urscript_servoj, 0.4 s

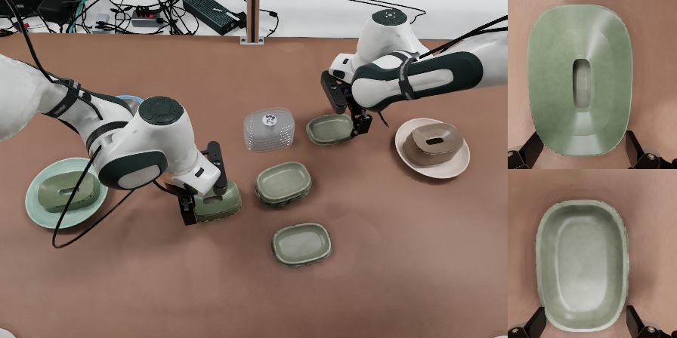R joints 5 45 18 -96 -19 138 -73, 629 -273 10, 1 1 -100, 96 27 1, 88. L joints -24 25 -21 -132 19 152 17, 359 155 17, -2 0 -100, -98 -22 2, 88. Camera 0 0 802, 51 0 -86, 1 -100 1
servoj([0.0958, 0.7923, 0.3202, -1.6686, -0.3296, 2.4091, -1.2692]) # right
rq_move(1) # right
servoj([-0.4193, 0.4402, -0.3682, -2.2985, 0.3236, 2.6555, 0.3020]) # left
rq_move(0) # left

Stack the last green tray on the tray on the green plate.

servoj([0.0942, 0.7930, 0.3199, -1.6666, -0.3291, 2.4021, -1.2718]) # right
rq_move(0) # right
servoj([-0.4204, 0.4447, -0.3662, -2.2985, 0.3509, 2.6695, 0.2700]) # left
rq_move(1) # left
